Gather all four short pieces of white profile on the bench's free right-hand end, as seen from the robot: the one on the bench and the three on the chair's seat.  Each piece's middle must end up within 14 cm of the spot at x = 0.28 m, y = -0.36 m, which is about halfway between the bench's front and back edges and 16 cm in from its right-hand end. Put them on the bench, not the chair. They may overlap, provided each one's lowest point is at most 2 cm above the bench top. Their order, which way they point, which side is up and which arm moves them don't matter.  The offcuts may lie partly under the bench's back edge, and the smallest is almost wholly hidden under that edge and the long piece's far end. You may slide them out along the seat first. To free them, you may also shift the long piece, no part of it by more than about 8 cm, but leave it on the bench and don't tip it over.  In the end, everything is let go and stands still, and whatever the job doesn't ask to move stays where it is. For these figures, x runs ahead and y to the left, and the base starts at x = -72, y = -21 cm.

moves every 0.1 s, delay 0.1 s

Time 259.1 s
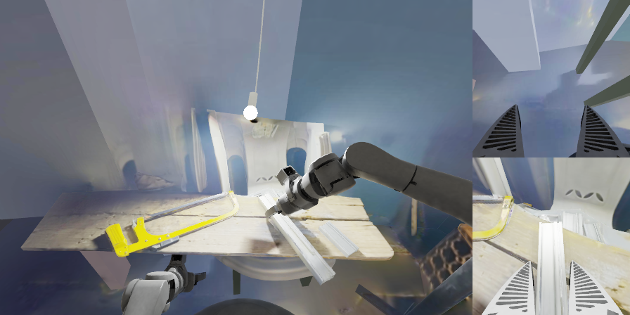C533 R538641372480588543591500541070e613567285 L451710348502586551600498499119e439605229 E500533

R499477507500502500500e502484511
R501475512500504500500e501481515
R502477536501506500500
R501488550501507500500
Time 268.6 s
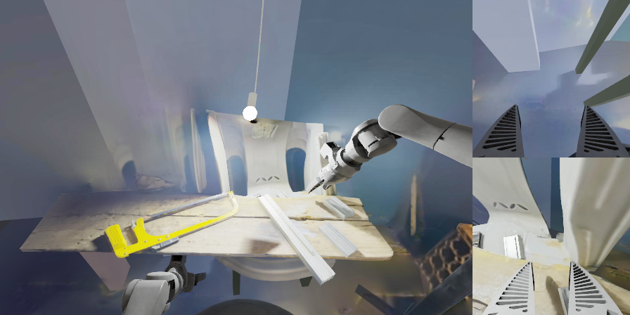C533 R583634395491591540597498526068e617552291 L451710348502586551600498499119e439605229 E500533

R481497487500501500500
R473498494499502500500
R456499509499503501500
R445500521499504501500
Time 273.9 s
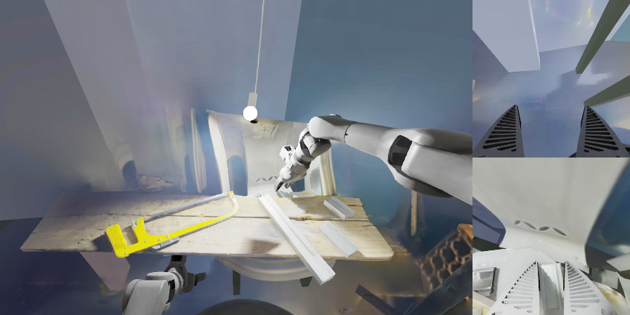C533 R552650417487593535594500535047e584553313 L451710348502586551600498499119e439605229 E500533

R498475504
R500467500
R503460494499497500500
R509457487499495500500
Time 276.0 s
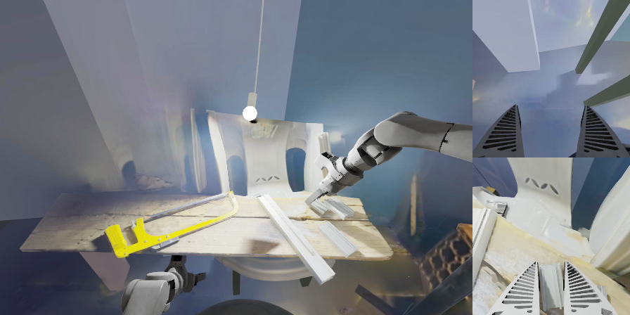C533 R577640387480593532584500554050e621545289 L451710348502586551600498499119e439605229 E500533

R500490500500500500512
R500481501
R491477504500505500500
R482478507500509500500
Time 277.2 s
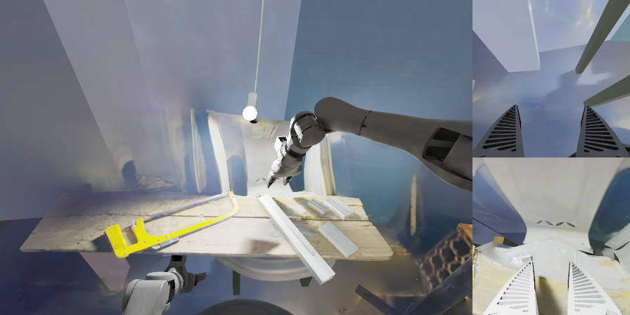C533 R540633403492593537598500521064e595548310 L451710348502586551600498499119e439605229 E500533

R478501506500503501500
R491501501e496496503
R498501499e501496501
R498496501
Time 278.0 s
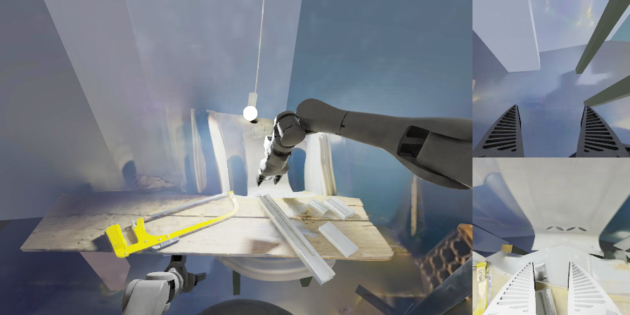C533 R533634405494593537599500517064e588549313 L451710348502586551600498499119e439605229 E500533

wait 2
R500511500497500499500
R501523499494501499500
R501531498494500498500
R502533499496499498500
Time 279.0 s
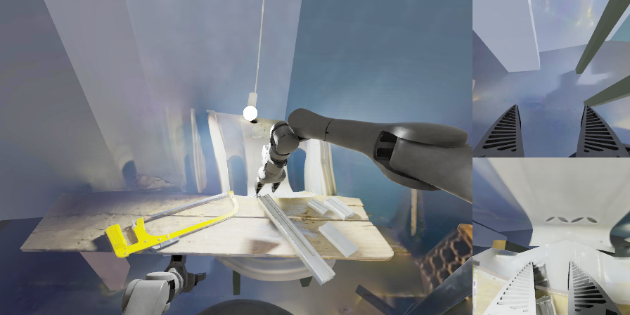C533 R532646405494595530599501516064e579552315 L451710348502586551600498499119e439605229 E500533

R503509500
R503505499
R503504499
R503503500
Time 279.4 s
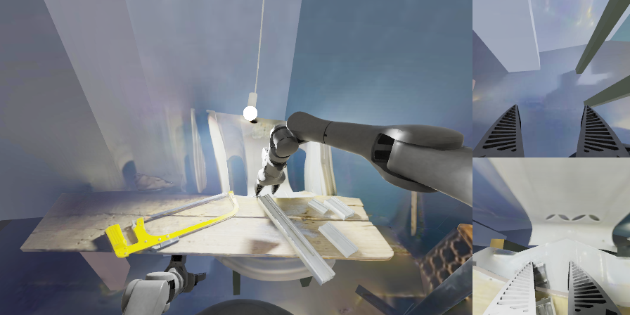C533 R532648405494595530599501516064e578552315 L451710348502586551600498499119e439605229 E500533

R504503500
R504503500
R502503499
R502502499
R502502499
R501502499
R502502501
R502502503
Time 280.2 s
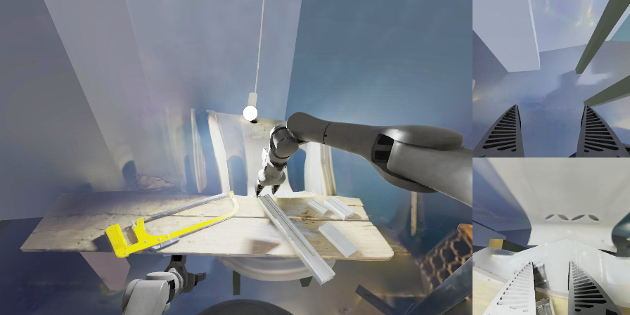C533 R532649405494595530599501516065e578552315 L451710348502586551600498499119e439605229 E500533

R503502507
R503502510
R503501512
R503501512
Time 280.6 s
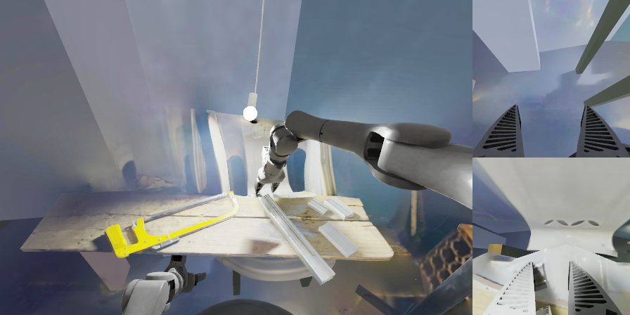C533 R532649409494595531599501516065e574552316 L451710348502586551600498499119e439605229 E500533

R502493506
R500484500
R485483497499492500500
R473487495498484500500
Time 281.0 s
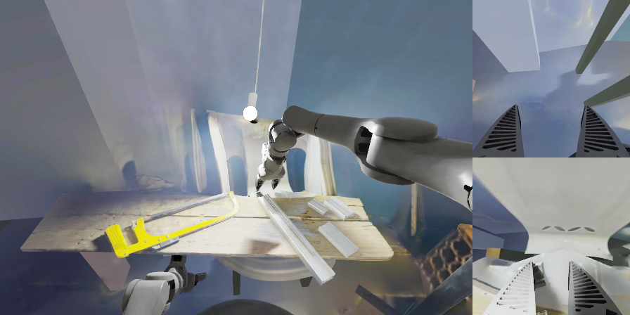C533 R532646411495595530598500518065e568549317 L451710348502586551600498499119e439605229 E500533

R470490494498482499500
R470490495498483499500
R481493497498491500500
R490494499
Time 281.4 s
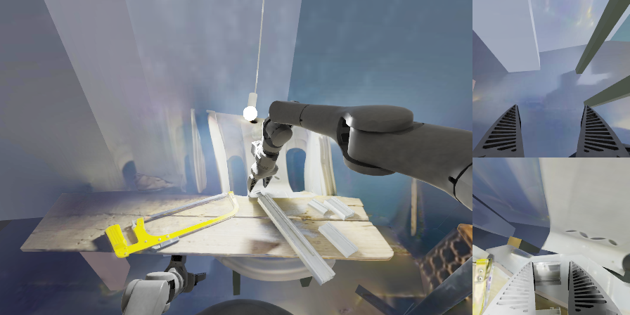C533 R523643409489596526592500539065e560545318 L451710348502586551600498499119e439605229 E500533

R499498500
hold
hold
hold
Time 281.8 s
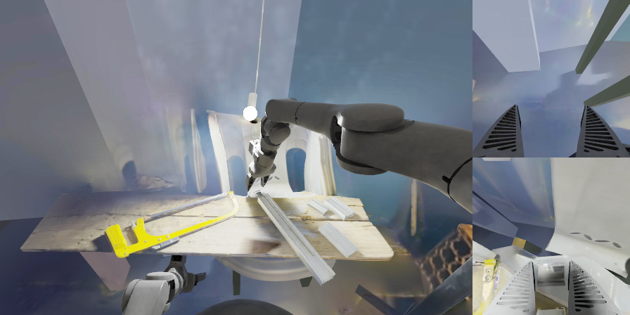C533 R521642409489596525592500540065e558544318 L451710348502586551600498499119e439605229 E500533

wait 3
R499501502502499501507
R498502504504499502507
R497503505505499503505
R498504504505499503500
R497506503505500503500
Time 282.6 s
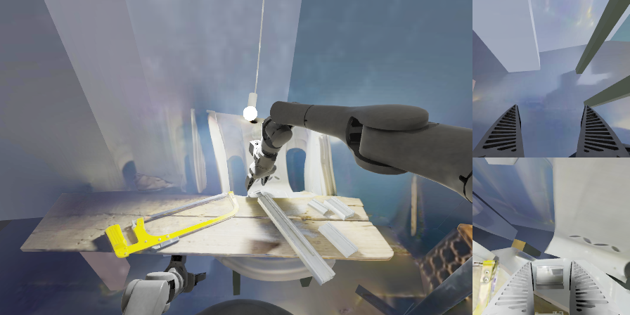C533 R521643410487594530591499542071e566545318 L451710348502586551600498499119e439605229 E500533

R497509502504500503500
R498514499
R500518498
R500517497
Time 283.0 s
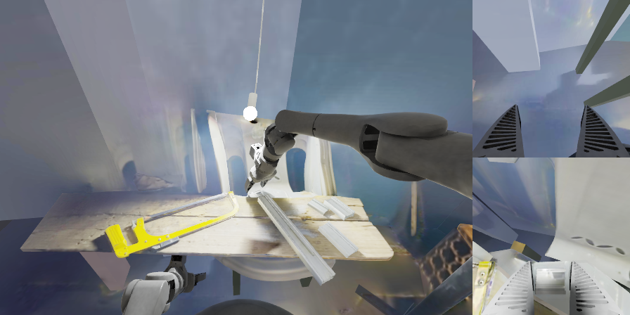C533 R521646411485593534590499543071e573548317 L451710348502586551600498499119e439605229 E500533

R500515496
R500509498
R500504500
R499502501
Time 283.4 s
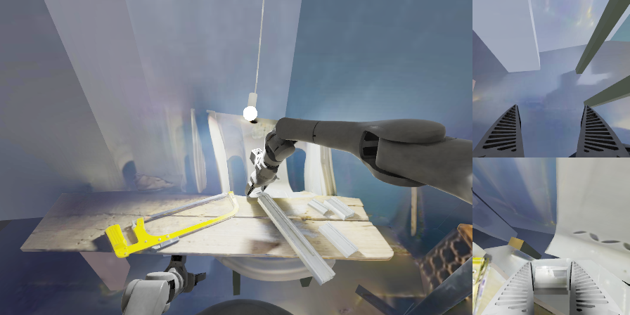C533 R521651409484593534590500543071e574550316 L451710348502586551600498499119e439605229 E500533

hold
hold
hold
hold
hold
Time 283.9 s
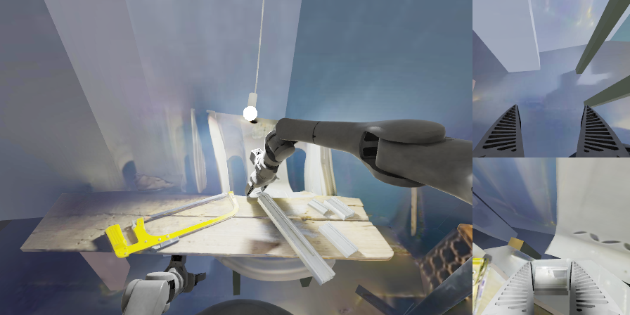C533 R521651410484593534590500543071e574551316 L451710348502586551600498499119e439605229 E500533

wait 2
R500500500500500500495
R500500500500500500495
R500500500500500500494
R500500500500500500494
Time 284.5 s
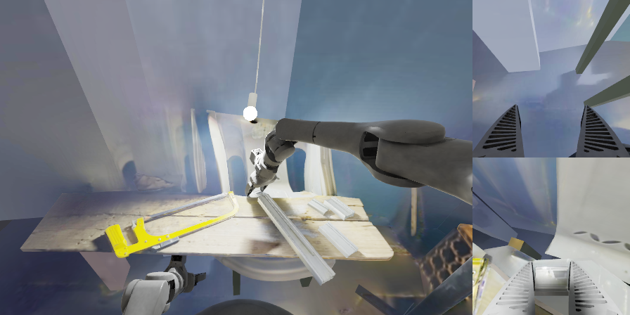C533 R521651410484593534590500543066e574551316 L451710348502586551600498499119e439605229 E500533

R500500500500500500494
R500500500500500500494
R501500500500500500494
R500500500500500500494
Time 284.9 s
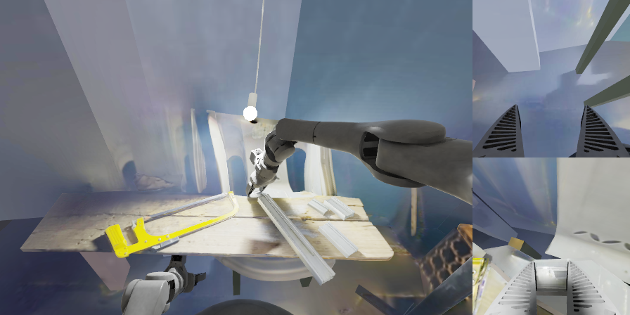C533 R521651409484593534590500543057e574551316 L451710348502586551600498499119e439605229 E500533

R500500501500500500494
R499500501500500500494
R499501500500500500494
R500501500500500500494
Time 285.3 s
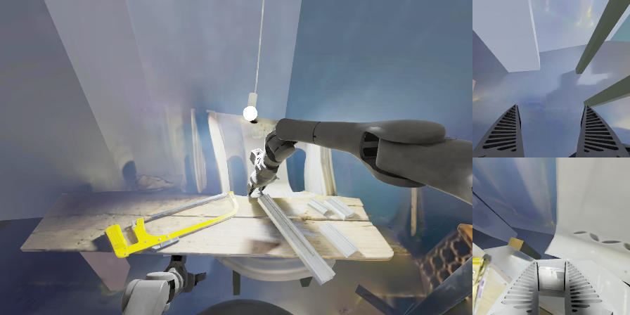C533 R521651410484593534590500543049e574551316 L451710348502586551600498499119e439605229 E500533

R500500500499500500494
R500501500499500500495
R501501499500500500507
R501499499
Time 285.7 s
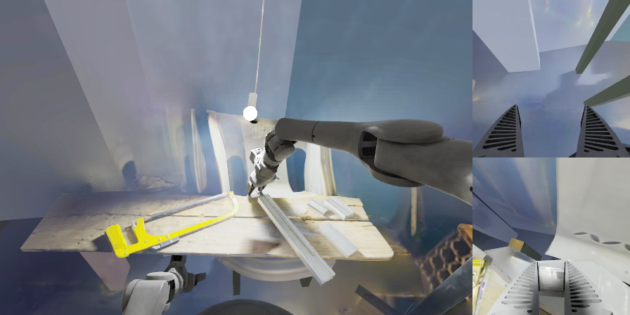C533 R521651410484593534590500543048e573550316 L451710348502586551600498499119e439605229 E500533

R500497501
R498497505
R498496508
R500498510
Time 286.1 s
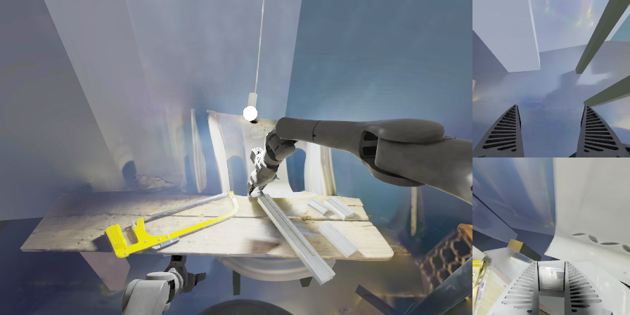C533 R521650411484593534591500542048e573550317 L451710348502586551600498499119e439605229 E500533

R500498511
R499493509
R499488506
R500477503
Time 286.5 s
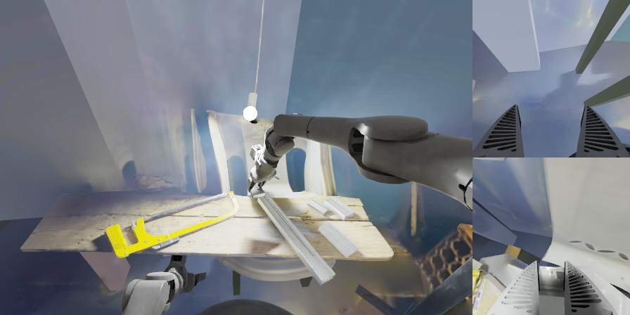C533 R521648415484592534591500542048e568548318 L451710348502586551600498499119e439605229 E500533

R500467501
R504458494
R511454488499502500500
R527470476
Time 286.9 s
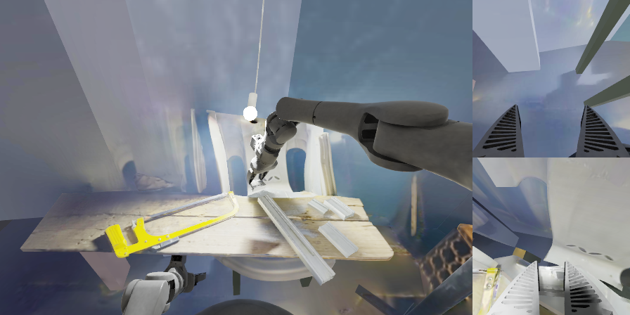C533 R522635413484593534591500542048e574543318 L451710348502586551600498499119e439605229 E500533

R537486466500502500500e562505482
R545498460e566511473
R547505455499502500500
R547504455499503501500
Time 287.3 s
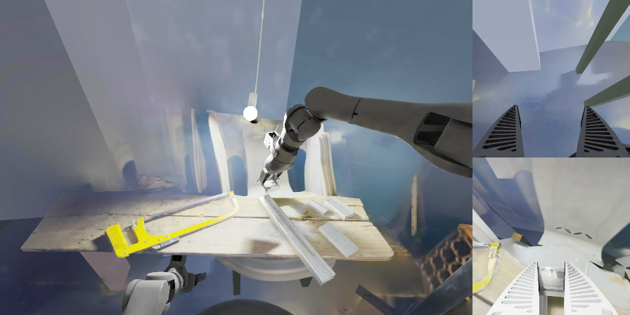C533 R535629400486593535591499541048e595543311 L451710348502586551600498499119e439605229 E500533

R548503454500503501500
R548507454500503501500
R546510455499503501500
R532518470499503501500
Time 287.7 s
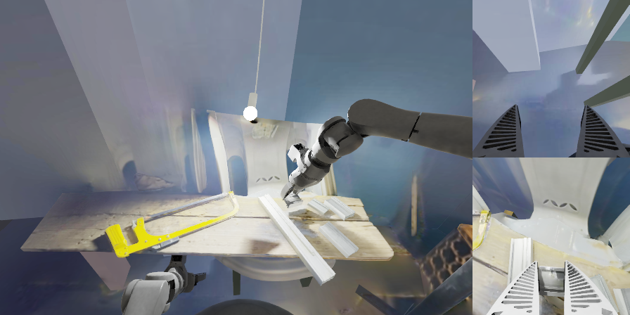C533 R554631382486593535592500538048e616544296 L451710348502586551600498499119e439605229 E500533

R518525485
R506524493
R501520496
R499510499
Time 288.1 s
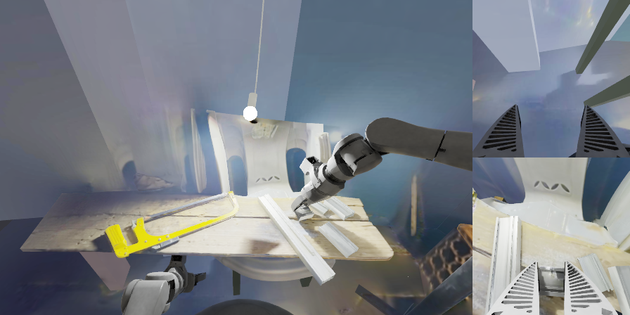C533 R561638376486593535593500536048e622546287 L451710348502586551600498499119e439605229 E500533

R499505500
R500502501e498506500
hold
R501505497
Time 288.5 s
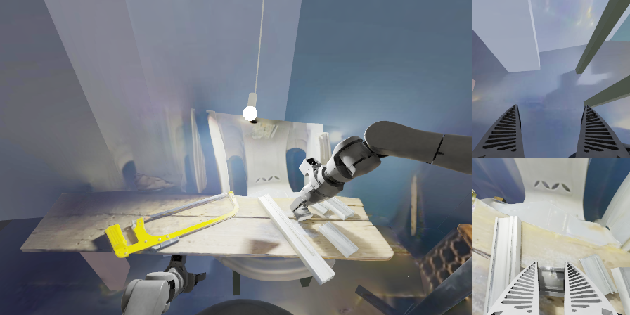C533 R560639376486592535593501536048e622548287 L451710348502586551600498499119e439605229 E500533

R501503499
hold
hold
hold
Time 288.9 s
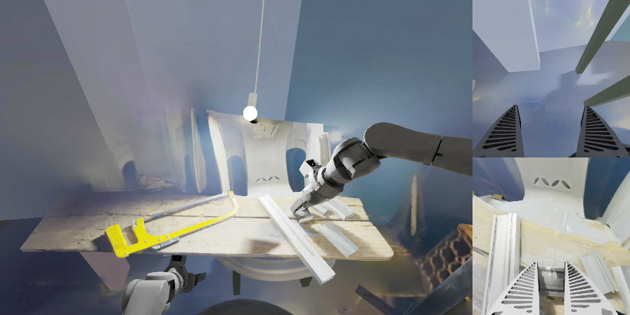C533 R561640376486593535593501536048e621548287 L451710348502586551600498499119e439605229 E500533

hold
hold
R500499500500501499521
R500498500500501499521
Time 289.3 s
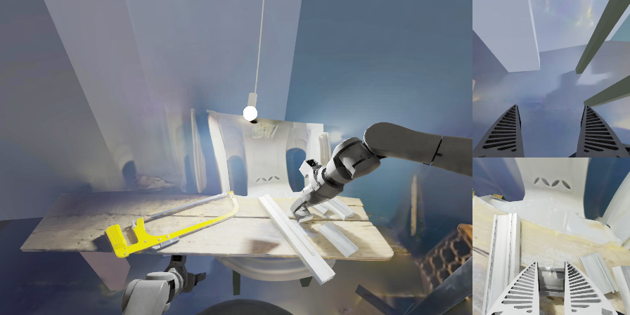C533 R561640376487593535593500536051e621548287 L451710348502586551600498499119e439605229 E500533

R497491499500500501513
R498483500
R499468494
R499456489
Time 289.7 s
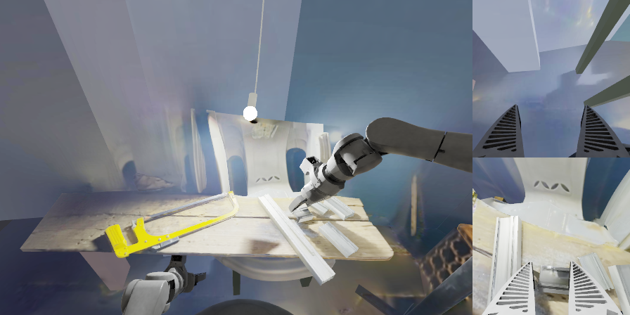C533 R560636375486593535593500536067e622547287 L451710348502586551600498499119e439605229 E500533

R500460490
R501469491
R501484494
R501494499
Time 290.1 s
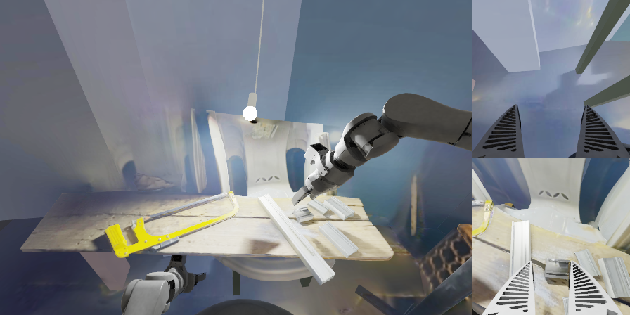C533 R560623371486593535593500536067e624542285 L451710348502586551600498499119e439605229 E500533

hold
hold
hold
hold
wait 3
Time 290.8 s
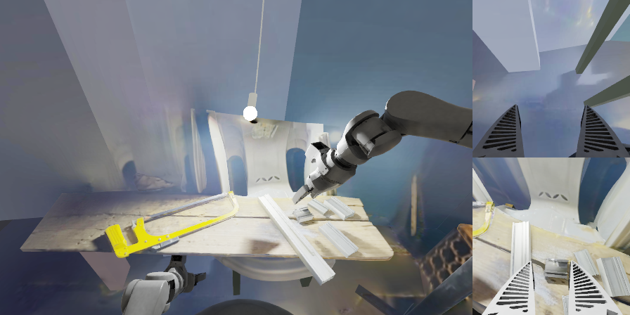C533 R560622371487593535593500536067e624541285 L451710348502586551600498499119e439605229 E500533

hold
hold
hold
hold
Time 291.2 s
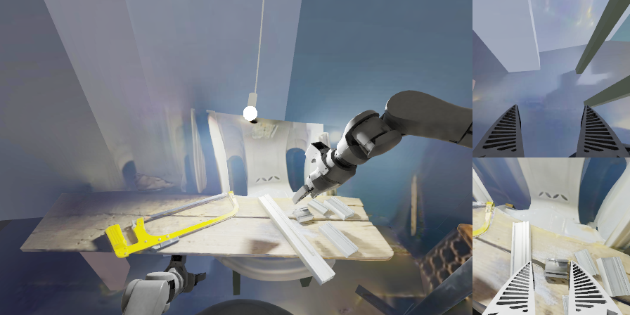C533 R560622371486593535593500536067e624541285 L451710348502586551600498499119e439605229 E500533

hold
hold
hold
hold
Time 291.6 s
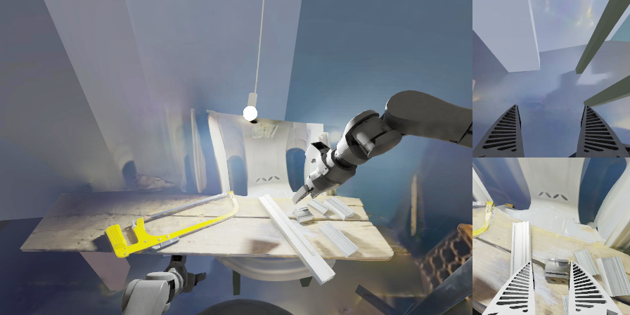C533 R560622371486593535593500536067e624541285 L451710348502586551600498499119e439605229 E500533

hold
hold
hold
hold
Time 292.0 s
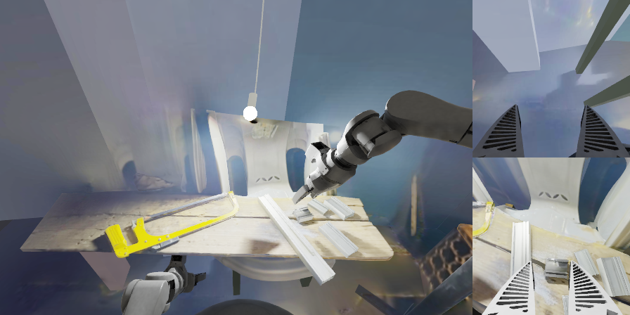C533 R560622371486593535593500536067e624541285 L451710348502586551600498499119e439605229 E500533

done
